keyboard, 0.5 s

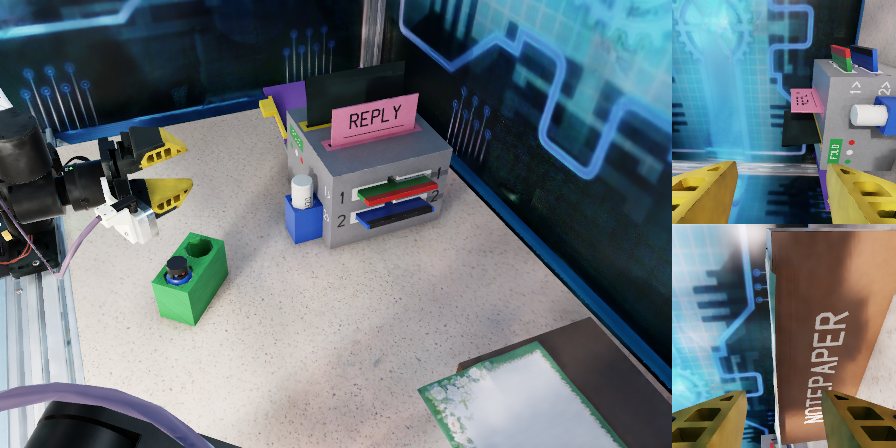R 174 562 171, 86 11 50, -10 99 -5, 40. L -184 437 582, 92 0 38, 1 100 -1, 49. Camera 658, 2 67 74, 100 -3 0

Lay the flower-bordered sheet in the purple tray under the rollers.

R> d20 r1 w10
